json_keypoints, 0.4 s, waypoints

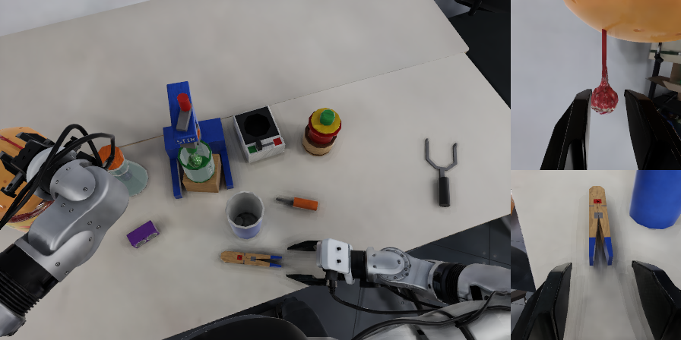R 156 -119 22, 41 83 -37, 90 -44 -1, 43. L 399 209 270, 74 61 -29, -65 76 -6, 22. Camera 90 -20 680, 37 -14 -92, -35 -94 0
{"right": {"points": [107.6, -219.5, 67.1, 127.9, -105.4, 22.8, 184.8, -133.5, 22.0]}, "left": {"points": [310.5, 135.0, 304.9, 385.1, 224.4, 269.0, 412.5, 192.6, 271.4]}}

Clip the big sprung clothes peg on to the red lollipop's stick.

{"right": {"points": [121.8, -190.6, 52.7, 141.9, -76.5, 8.0, 199.3, -104.8, 7.5]}, "left": {"points": [335.4, 155.7, 296.9, 411.1, 243.9, 260.7, 437.9, 212.4, 263.9]}}
